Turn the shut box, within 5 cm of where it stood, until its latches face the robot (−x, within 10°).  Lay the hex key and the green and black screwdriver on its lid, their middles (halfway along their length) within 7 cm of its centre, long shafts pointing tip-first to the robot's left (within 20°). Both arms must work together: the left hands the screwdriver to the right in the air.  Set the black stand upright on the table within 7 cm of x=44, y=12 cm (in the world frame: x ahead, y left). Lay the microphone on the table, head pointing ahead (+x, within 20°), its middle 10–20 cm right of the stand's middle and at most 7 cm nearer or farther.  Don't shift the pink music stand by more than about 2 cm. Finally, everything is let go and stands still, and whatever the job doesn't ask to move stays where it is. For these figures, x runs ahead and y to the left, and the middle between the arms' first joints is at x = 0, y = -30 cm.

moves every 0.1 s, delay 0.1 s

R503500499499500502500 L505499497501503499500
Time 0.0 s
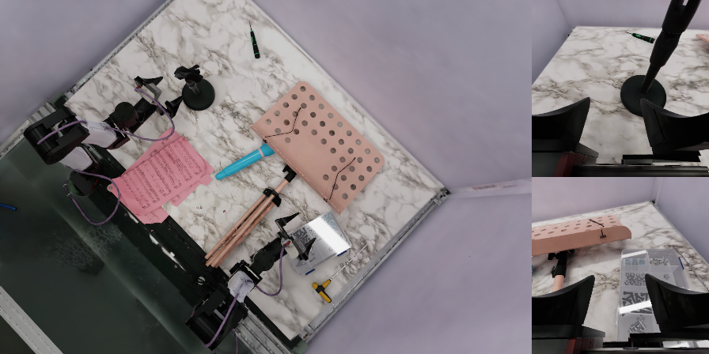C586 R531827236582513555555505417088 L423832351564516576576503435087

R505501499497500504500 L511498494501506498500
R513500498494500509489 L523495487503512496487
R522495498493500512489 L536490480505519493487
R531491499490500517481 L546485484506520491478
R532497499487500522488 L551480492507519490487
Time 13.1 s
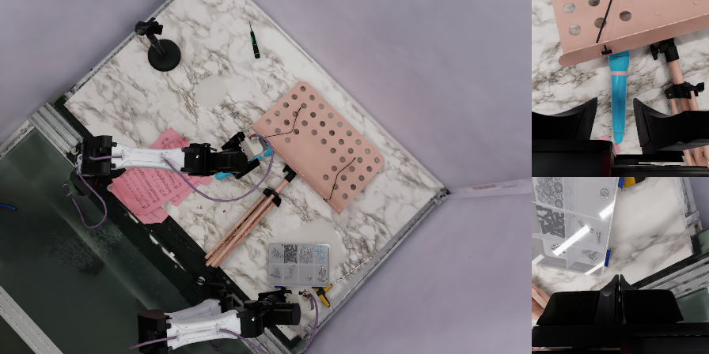C586 R506833181539592509524500403000 L483831292557575532547501412061

R500499502 L489511500500499505500
L491508500500499504500
L492508500500499504500
L492508501500499504500
L492507501500499503500
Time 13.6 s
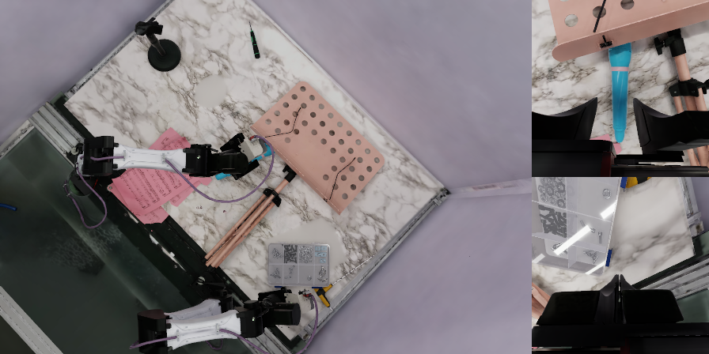C586 R506833181538592510525501403000 L482832291556576532547502412061

L493507501500499503500
L493507501500499503500
L493507501500500503500
L493507501500500503500
L493507501500500503500
L493507501500500503500
R497503500 L494511498500500503500
R493506500 L496515496
R492517500 L499524494
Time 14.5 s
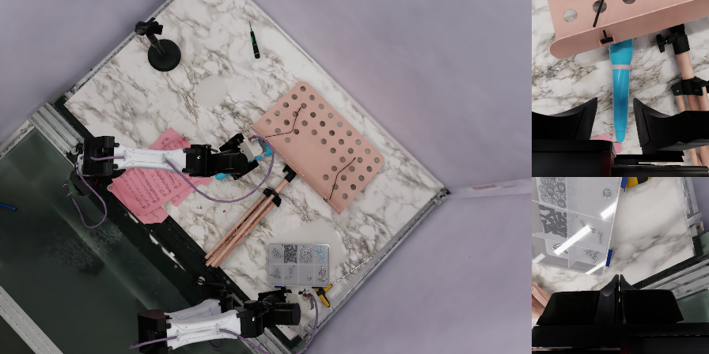C586 R505833181539592511525501403000 L481834291555577532547502412061

R490529500 L502532493500501501500
R494534502 L503534495
R500531504 L505530498
R505518513500501497500 L507520500500500497500
R506510520500502496500 L509513500500500495500
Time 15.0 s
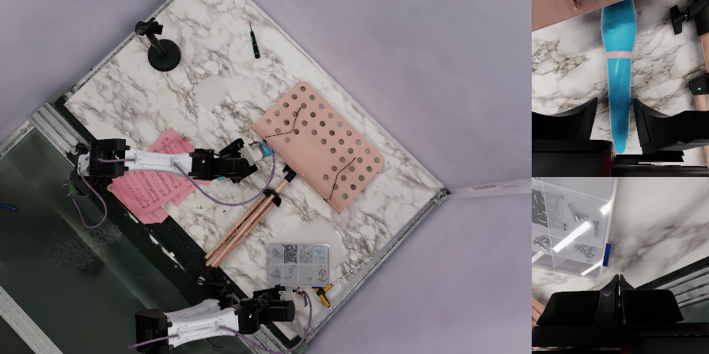C586 R501843182537592511526501403000 L479846290552580531546504411061

R502504528500506496500 L508509500500500496500
R497504530499512498500 L504511500
R495504532499516499500 L501511501
R495504534500519499500 L499511501
R499503534500522498500 L498511501500500501460
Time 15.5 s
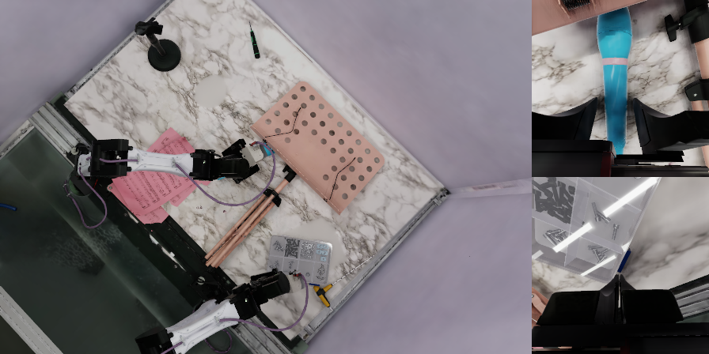C586 R499844194537592511528501404000 L482846289556577531546502411061

R505498537500523496500 L497511501500500502460
R513493540502523494500 L497511501500500502460
R516492543503522493500 L496511501500500503466
R518493543503522492500 L496511501500500503466
R518494544503521492500 L496511501500500503466
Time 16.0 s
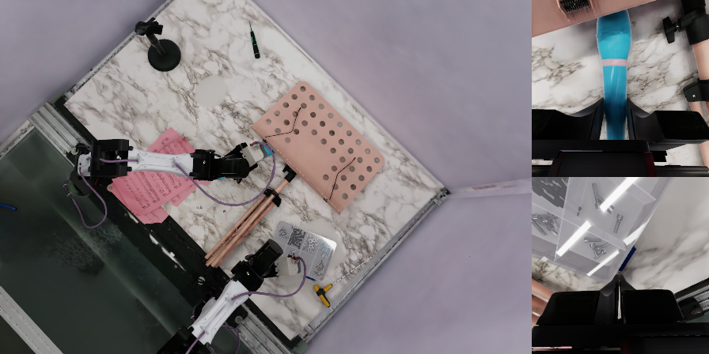C586 R496846208534594501511497401000 L483846289556577531546501411035

R520494545503520492500 L493508500
R522494545503519492500 L490505498
R523494542503518493500 L481498494
R523495540502517493500 L472491489
R520495530501514493500 L457489482500500503490
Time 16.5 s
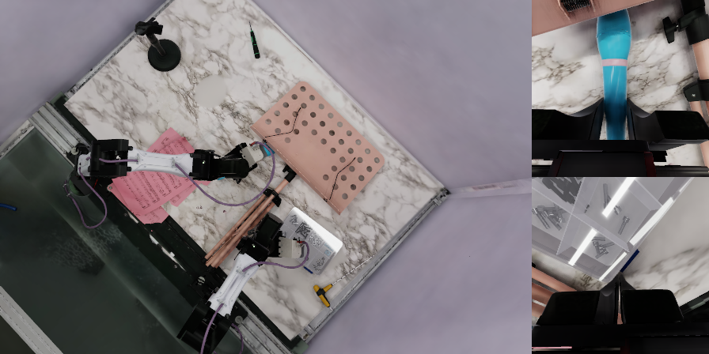C586 R501846224535594496495498400000 L481846289556577530546501411035

R517495521500512494500 L449487478
R511489509499509494500 L443484476
R508482501499506495500 L443481477
R504464495498504495500 L446466496501496498490
R502449490498502495500 L450452514501494497490
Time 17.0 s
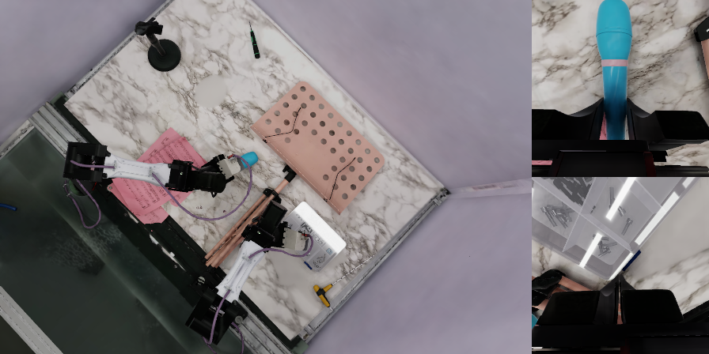C586 R503844230536593495487499401000 L458846278552581528542503410035

R517447475496495495514 L458441541502491495490
R531455459494487495509 L462438559502489495490
R545474442489479497514 L468456579502488497490
R550487438486472499500 L471476586502489500490
R551492442487465501513 L477493587502492502490
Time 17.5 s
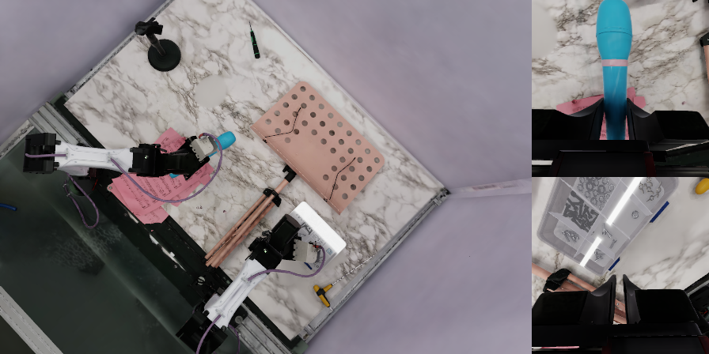C586 R515829216539592495496496400014 L445827299553577535556500417035

R554493447488461500509 L481500584502494503490
R559491448490459499515 L487497583502495500490
R565490450490457498510 L493495583502496499490
R568491453491457498515 L499493583502497497490
R567493454491458498509 L505487584503497494490
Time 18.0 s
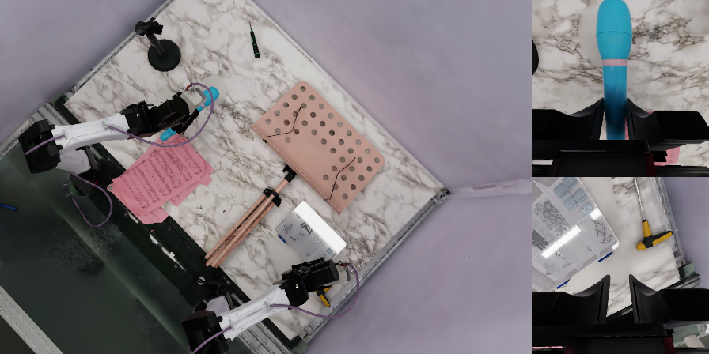C586 R532828195536593498529487405033 L435832328541582541567503426035

R557504462493465498508 L505493571504499493490
R547513470494472497500 L502502558505500493490
R532517483497480497500 L503506537505503494490
R524514492498487496500 L505505524505504494490
R519505499500492495500 L507499514505504494490
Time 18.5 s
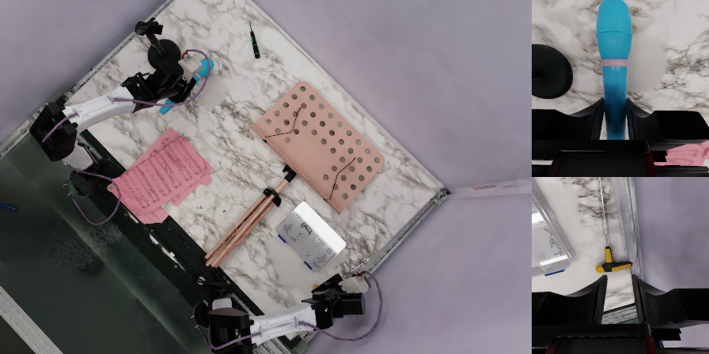C586 R549833179533594503558482421042 L432837350539582543571503430035

R514500501500496496500 L507494511504503495490
R510500501500498497500 L507491511504502495490
R508500501 L506490511504501496490
R507500501 L505490511504501496490
R507500501 L504490511504501496490
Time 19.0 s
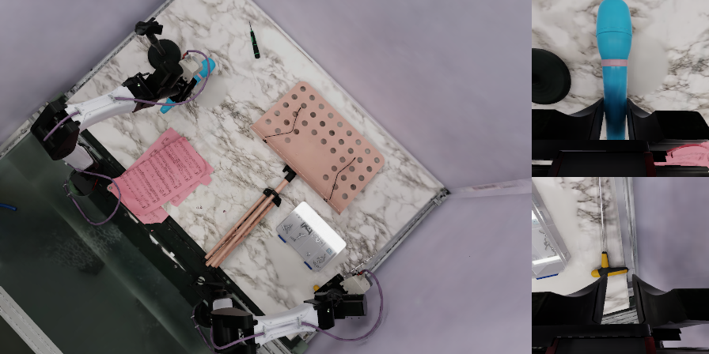C586 R551834180535594504561481423042 L433838350541581542570502428035

R507500501 L504490510504501496490
R507500501 L504491510504500496490
R506500501 L504491510504500496490
R506500500 L504491510504500496490
R505499500 L504491510503500496490
R505499500 L503491510503500497490
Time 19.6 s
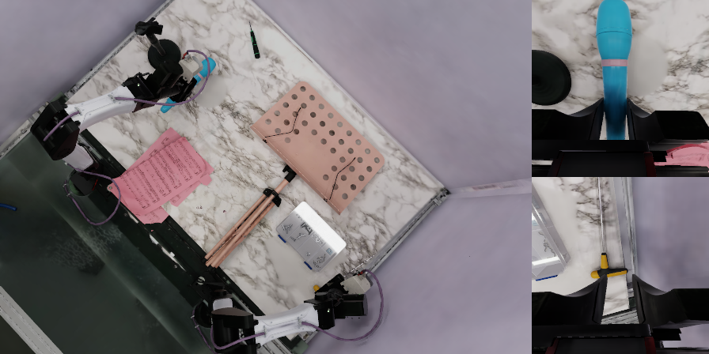C586 R551834180536593505561481423042 L433838350541581543570502428035

R505499501 L503492509503500497490
R505499500 L503491509503500497490
R505499500 L503491509503500497490
R505499500 L503491509503500497490
R505499501 L503491509503500497490
R505499501 L503491509503500497490
R504499500 L503492509503500497490
R504498500 L504492508503500497490
R504498500 L504492506503501497490
R504498500 L504493504502501497490
R504498500 L504493503502501498490
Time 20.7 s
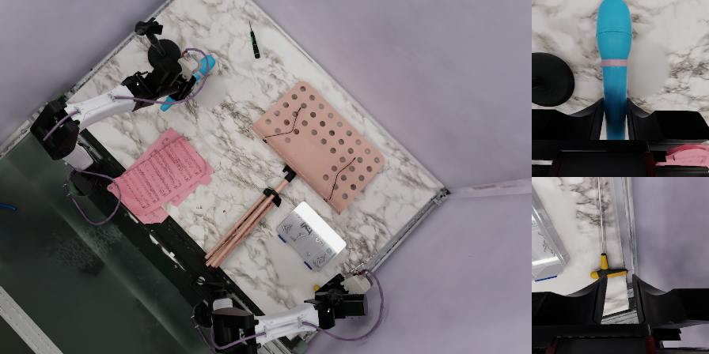C586 R551834180536593505561481423042 L433837352542580544570502429035

R504498501 L503494503
R503498501 L503494502
R503498500 L503494502
R501501503499501502500 L504498502
R500503505498502505500 L505501503
R496511510495504510500 L507510503
R490517512492507516500 L508519503
R487524511492506514500 L507526502
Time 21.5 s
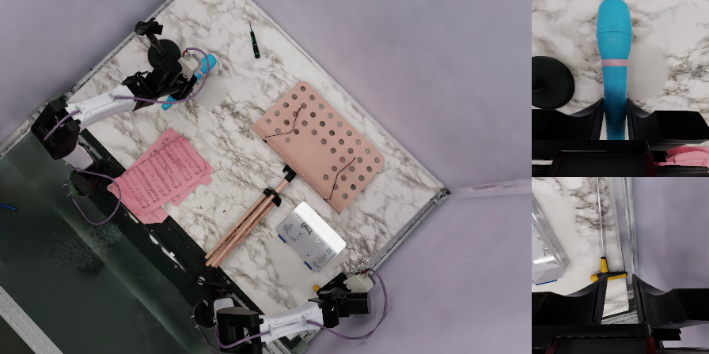C586 R553836181532595504561482423042 L434838353543579544570502428035

R487528505494506511500 L505527500
R488525497495505506500 L505521500
R490521495496505503500 L505514501
R491521495497504502500 L505508501502500497490
R492520496497503502500 L504507500
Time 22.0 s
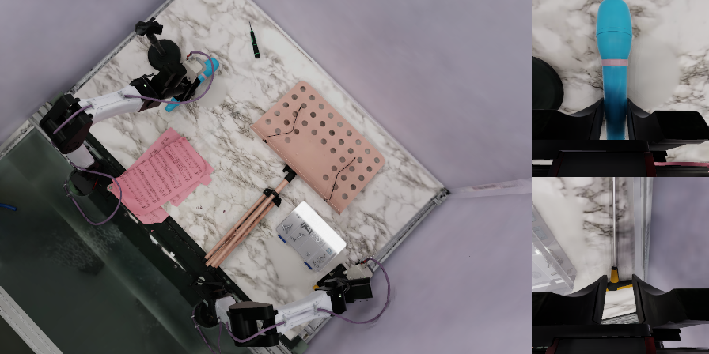C586 R551844184523597499561485422042 L436846354543578544570502428035

R493517497498503502500 L502507498
R494514497498503502500 L501507497
R493511497498503502500 L500507497499500501522
R493511497498503502500 L500507496499500501522
R493511497498503502460 L499508496499500501521
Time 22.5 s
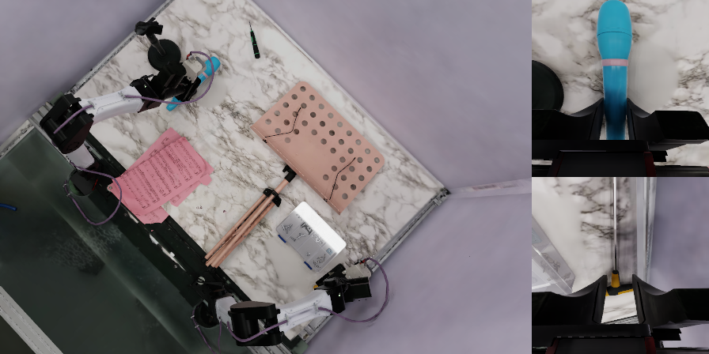C586 R551846184523597499561485422042 L436846354545577546570502428053

R493512497498503502460 L499508495
R492511497497502502471 L498501495
R492510497498502503484 L498494495
R492510497498501503484 L498476495
R492510497498501503484 L498458495
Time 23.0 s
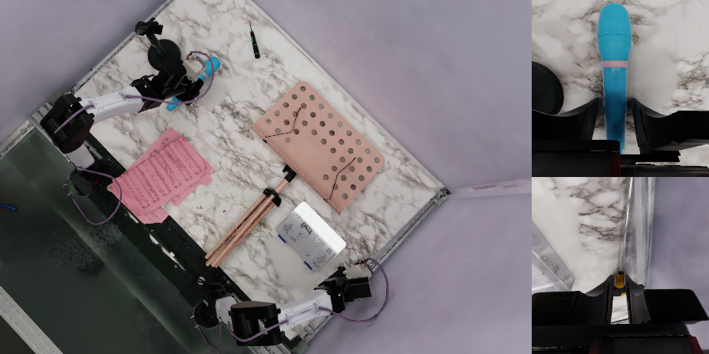C586 R551846184524597499560484421017 L436846354544577545570502428055

R491505497498501503490 L510442503502496500500
R491500498498501503490 L522432511505493497500
R488485500498500503490 L540449523509486494500
R484471501498499503490 L551474528511481494500
R476454504498493503490 L559499533512476495500
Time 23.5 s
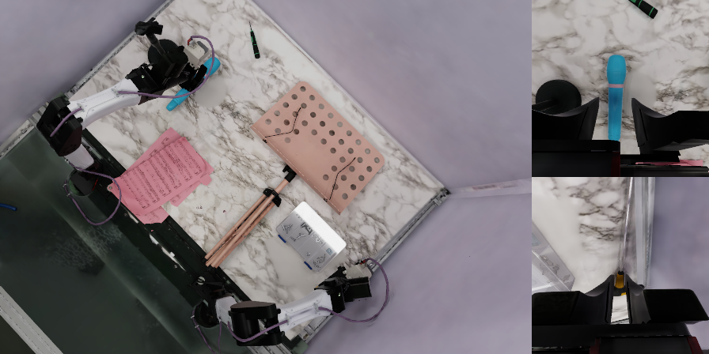C586 R551846184523597498560484421017 L446826361547570554574503433055

R470437505498488502490 L563512538512473495500
R472436509499477500490 L564505544515471492505
R475443511499468500490 L565491548519470488505
R477463511499461502490 L560486546519472487505
R478478511499457504490 L555491541517474488500
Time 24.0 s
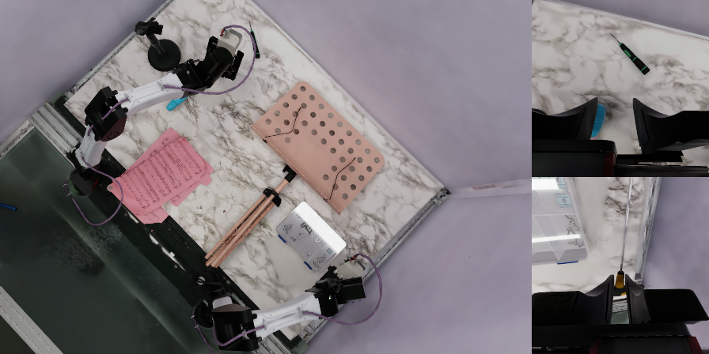C586 R543829186522598502576484437017 L475830379533555576590505457060

R481485512499455504490 L540506530512479493500
R482486512500454503490 L526521521507484497500
R481487513500453503490 L509527508503489502500
R480489513501453504490 L502523502501493503500
R478491513500453504490 L498511497500495503500
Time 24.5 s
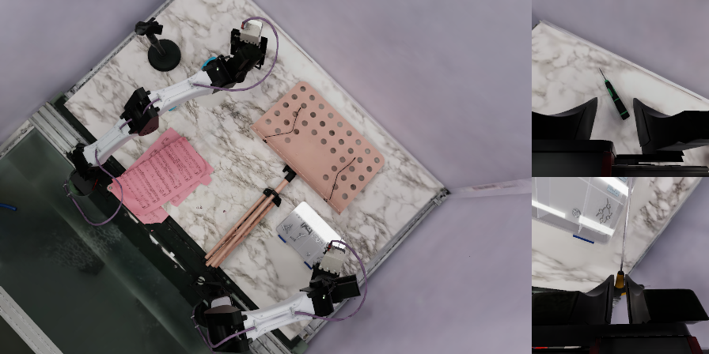C586 R541827190516598511597486482017 L489837389524545586596502472061

R477492513501453505490 L499499496501496501500
R476492513501452504490 L500494496501497500500
R476491513501452504490 L500496495501497500500
R476491513501452505490 L499498495
R475491514501452505490 L499498495
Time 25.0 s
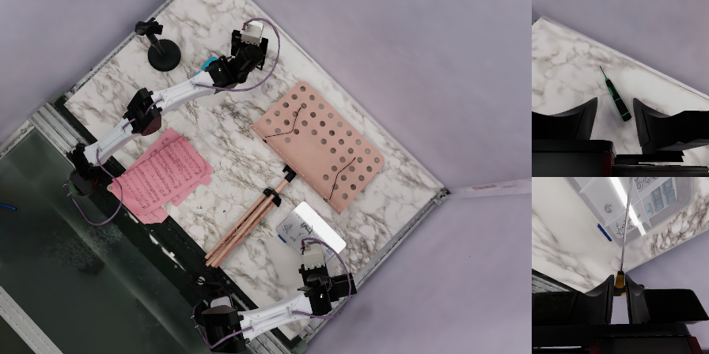C586 R538826193506599516594489533017 L489837389523545586596503473061

R482490526501455505490 L500497495
R490489538501458504490 L500497495
R502490551502469504490 L500498495
R511496556502481504490 L499498495
R507504539501491505490 L499499495500497501500
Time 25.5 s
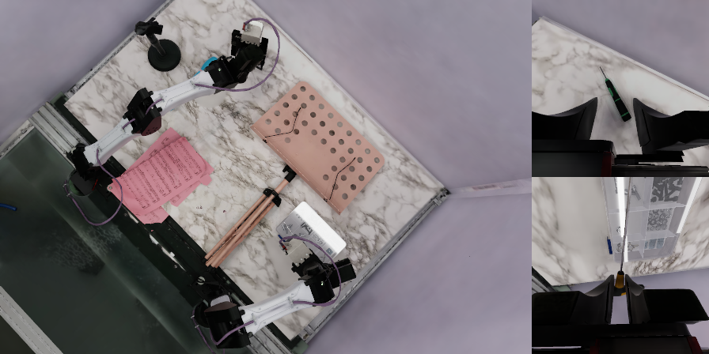C586 R538824204498599517572490568017 L489837389523544586596503473061

R499508522501496504490 L499499495500497501500
R493503507501500504490 L499499495
R493498502 L499501494
R492498501501501503490 L498502494500497501500
R492498501501501503490 L498502494500497501500
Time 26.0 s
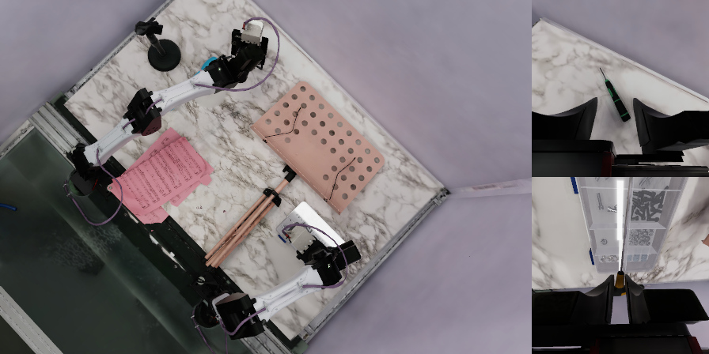C586 R541827213495598517567491573017 L489836390524544587596502473061

R492498501501501503490 L498502494500497501500
R491498501501501503490 L498502494
R491498501501501503490 L498502494
R491498501501501503490 L498502494
R490498501500501504490 L499502494
R490498500500501504490 L499502494
R491498500500501503490 L499502494
R491498499500501503490 L500502494
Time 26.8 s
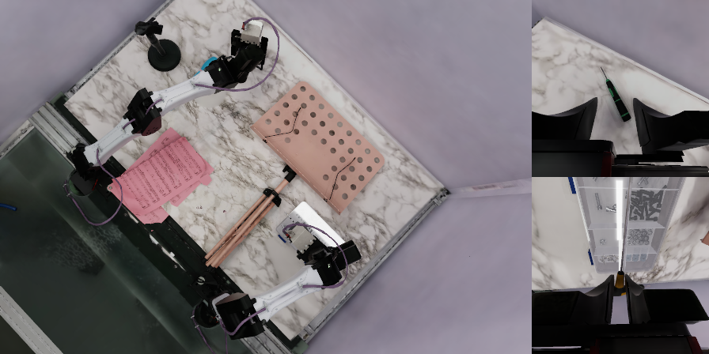C586 R541827213496598517568490573017 L489836390522544587597502474061

R491498500500500503490 L500502494
R491498500500500503490 L500502494
R491498500500500503490 L500502494
R491498499500500503490 L500502494
R491498499500500503490 L500502494
R491498499500500503490 L500502494
R491498500500500503490 L500502494
R491498500500500503490 L500502494
R491498499500500503490 L500502494
R491498499500500503490 L500502494
R491498499500500503490 L500502495
R491498499500500503490 L500502495
R492498498500500503490 L500502494
R491501501500500503490 L501506494
R490504504500500503490 L501510494
R489512508 L502519492500500501500
R490521509 L503527491
R492525508 L503532491
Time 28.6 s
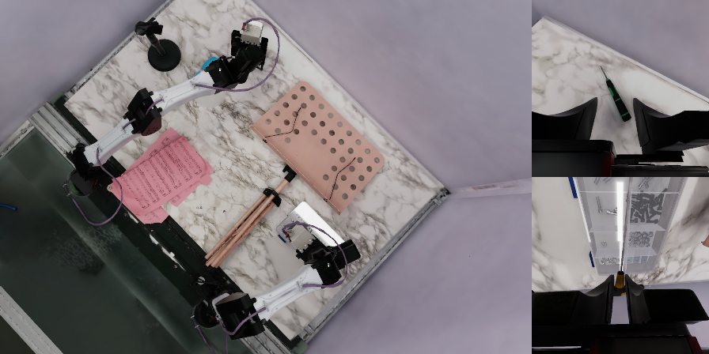C586 R540829214494598517568492573017 L488840389522545587597503474061

R495526506 L504525493
R498523504 L506518495
R499520503 L504517496
R499514503 L504515497
R498511503 L502515496
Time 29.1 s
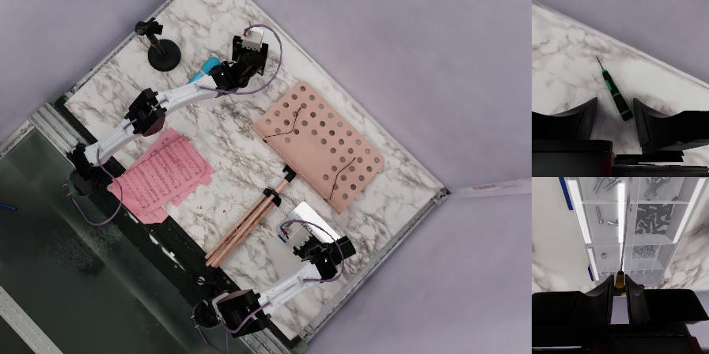C586 R539836215494598517568491572017 L489845388523544587596503474061

R496510502 L501515495
R495510500 L500514494
R494510500499500503524 L499514494499500502460
R493510499498500503524 L499514494499500503460
R493510499498500503522 L499515493499500503460
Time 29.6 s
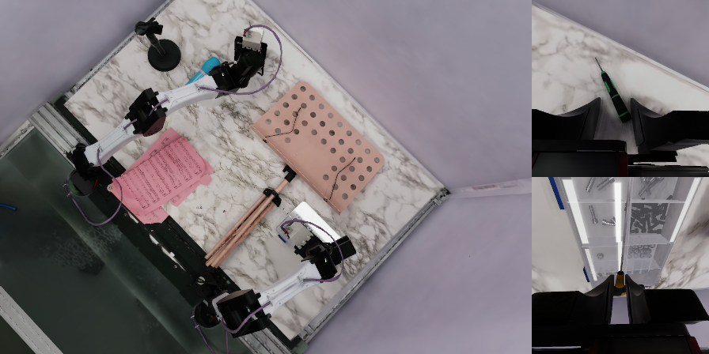C586 R541836216497598519568488572038 L489845389523543587597501474023

R491509498498500504500 L500515493499500503477
R490502497498500505500 L499515493499500503481
R490495497498500505500 L499515493499500503484
R490476498498501505500 L499515493499500503484
R489456499498502506500 L499515493499500503484
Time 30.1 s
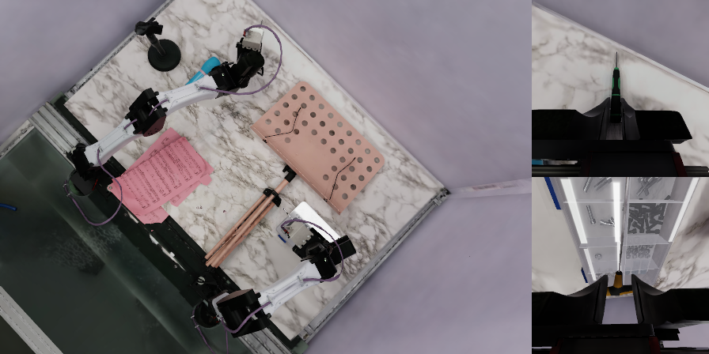C586 R540836216496598519568489572040 L489845389523543588597501474017

R484441514499509510500 L499509492499500503490
R474436527499515515500 L497502492498500503490
R457448541499524524505 L495484488498501503490
R445465547499530532505 L492467485498501502490
R439476547499536536506 L489449471496503498490
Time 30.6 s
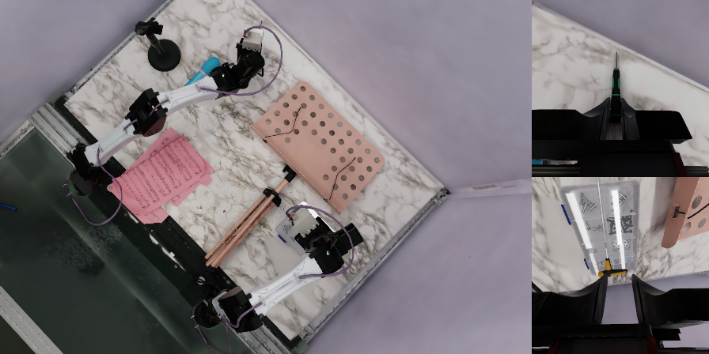C586 R539814227493597523577491564043 L489845388522542588597502475017

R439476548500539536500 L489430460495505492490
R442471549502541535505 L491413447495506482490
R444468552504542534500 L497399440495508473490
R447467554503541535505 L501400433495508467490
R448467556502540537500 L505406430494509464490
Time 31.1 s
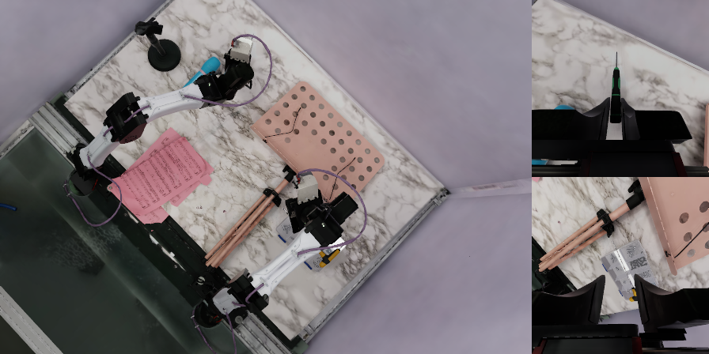C586 R520805249471588537595522523050 L481828368530549582595494469017

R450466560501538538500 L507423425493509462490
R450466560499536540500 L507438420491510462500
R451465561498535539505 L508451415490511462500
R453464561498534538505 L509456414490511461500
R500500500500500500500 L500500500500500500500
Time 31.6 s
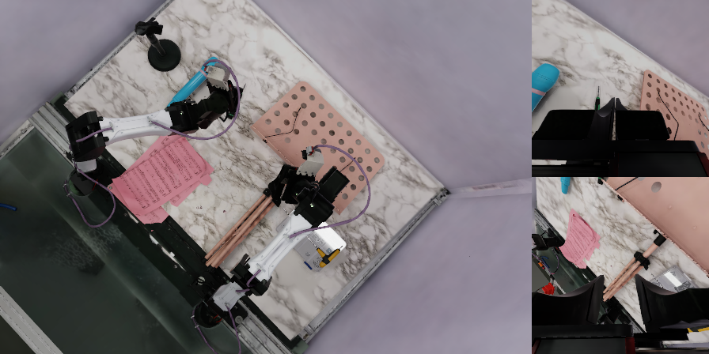C586 R504795271457575551581557484056 L480815336555543572583460461000

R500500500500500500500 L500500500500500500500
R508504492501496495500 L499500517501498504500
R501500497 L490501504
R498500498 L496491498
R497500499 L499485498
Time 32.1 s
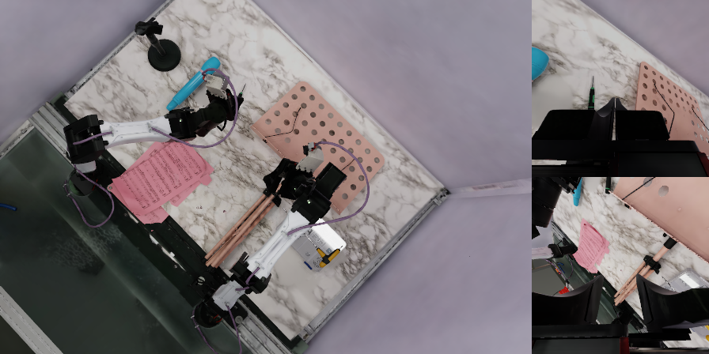C586 R505795271458574552581557485057 L480819337554544572583461462000

R497500499 L499485498
R497500499 L497488498501501501514
R498500499 L495491497501502505508
R497500499 L489499495500503514519
R498500499 L485505494500504522510
R498500499 L482510493499506529526
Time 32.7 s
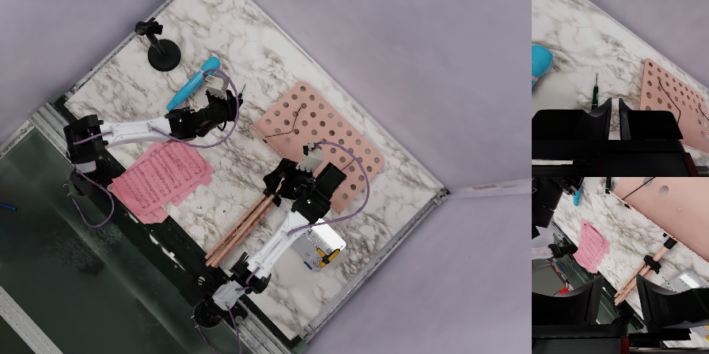C586 R505795271458574552581557485057 L477821336550550571586468461019

R498500498 L479518492499506534517
R498500498 L475531491498506534520
R498500499 L473539490498505531509
R498500499 L476532492499504522506
R498500498 L484520494500503513500
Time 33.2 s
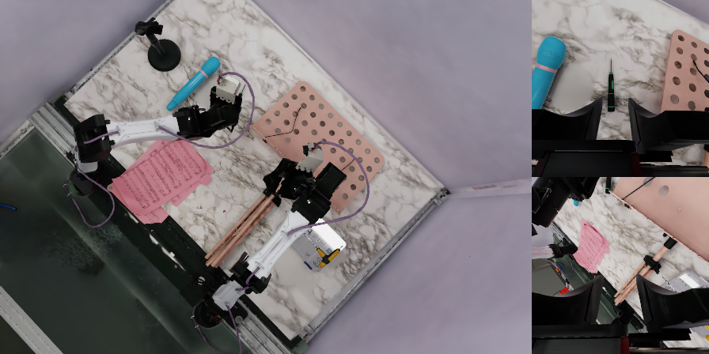C586 R505795271458574552581557485057 L471831333535566566590496456044

R498500498 L491505497501502506500
R498500499 L494500498502501504500
R498500499 L496497499502501503500
R498500499 L497496500
R498500498 L497496501
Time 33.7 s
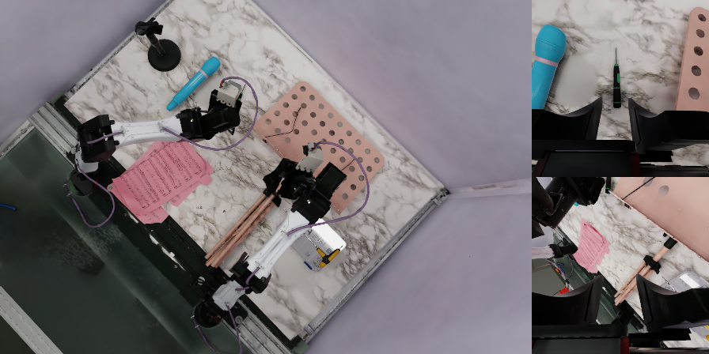C586 R505795271458574552581557484057 L470834333533567566589499455044

R498500499 L496496501
R498500499 L496496501
R498500499 L496496501
R498500499 L496496501
R498500499 L496496501
R498500499 L497496501
R498500499 L497496501
R498500498 L499496500
R498500498 L500496500
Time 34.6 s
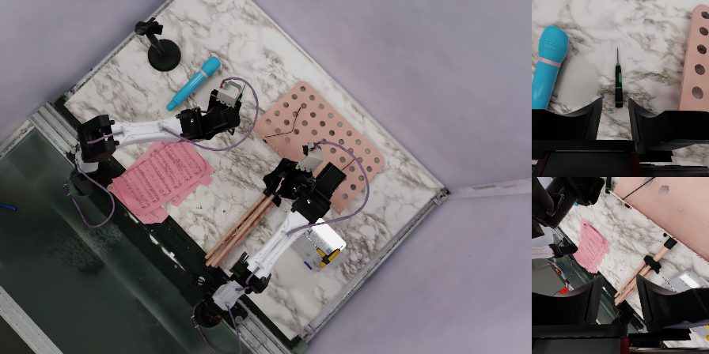C586 R505795271457574552581557485057 L469834333532567567589502455044

R498500498 L500496500
R498499499 L500495500
R499499499 L500495500
R499499499 L500495500
R499498499 L500495500
R499498499 L500495500
R499498499 L501495500
R499498499 L501495500
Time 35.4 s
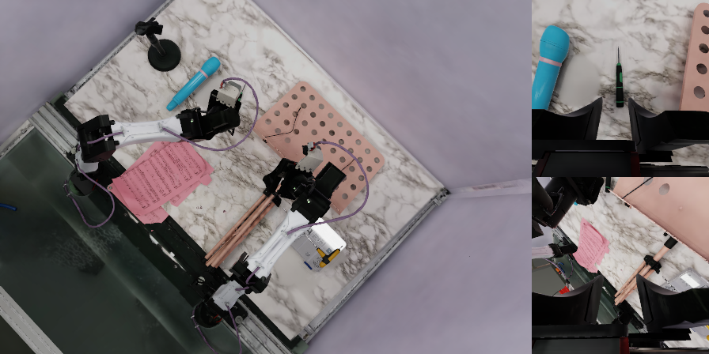C586 R505795271457574552580557484057 L469834333532568567589503455044

R499498499 L502495500
R499498499 L502495500
R499498499 L502495500
R499498499 L503504501499499498500
R499498499 L504513502
R499498499 L505523502499498499500
R499498499 L506532502499497499500
R499498499 L505535502499497499500
R499498499 L504532501499498498500
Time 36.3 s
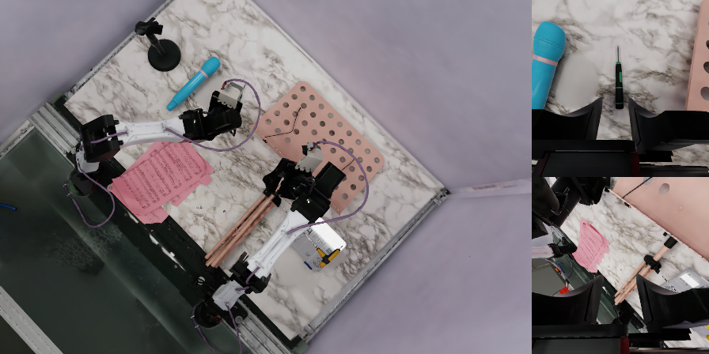C586 R505795271457575551581557484057 L469840333530569566589505455044

R499498499 L505524501499498496500
R499498499 L507518502500498495500
R499498499 L507515502500498495500
R499498499 L506514501500498496500
R499498499 L505511501499498496500
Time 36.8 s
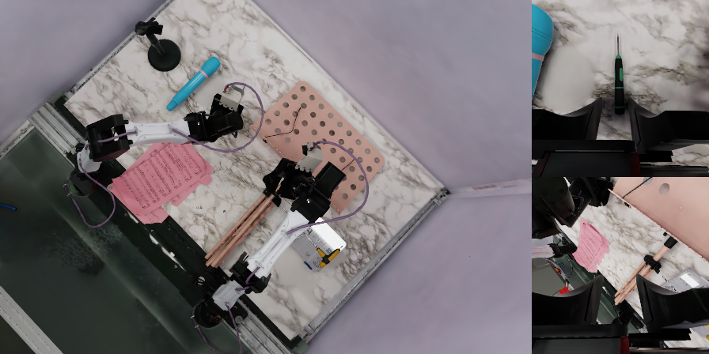C586 R505795271457575551581557484057 L469846333530568567589504455044

R499498499 L504510501499498497500
R499498499 L502510500499498497460
R499498499 L502510500499498498460
L501510500499498498469
R499498499 L501510500498498499483
